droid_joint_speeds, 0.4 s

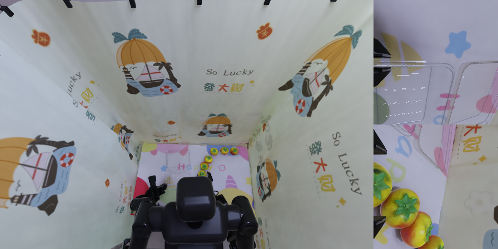R joints 39 -7 19 -99 3 -2 -5, 283 -93 56, 84 24 -48, 26 -97 -2, 81. L joints 47 17 10 -124 42 53 -1, 200 218 52, 43 -36 -82, 2 -91 41, 12. Camera 55 16 1454, 44 1 -90, -3 -100 -2

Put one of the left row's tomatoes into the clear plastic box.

[-0.19, -0.15, 0.19, 0.33, -0.18, -0.20, -0.19, 0.51, 0.00, 0.00, 0.00, 0.00, 0.00, 0.00, 0.00, 0.97]
